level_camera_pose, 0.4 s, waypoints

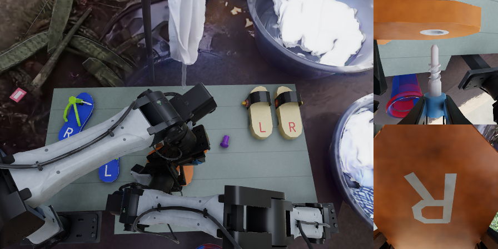R -23 676 128, 26 53 81, -40 -70 59, 70. L 44 602 105, 41 88 -25, 90 -33 28, 17. Camera 883, 2 95 31, 100 -2 0
R494669282526553581460430559070 L511650276541588475590467528017

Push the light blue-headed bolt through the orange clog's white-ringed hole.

R495669282526552581460430559029 L516645281542588477590464526000
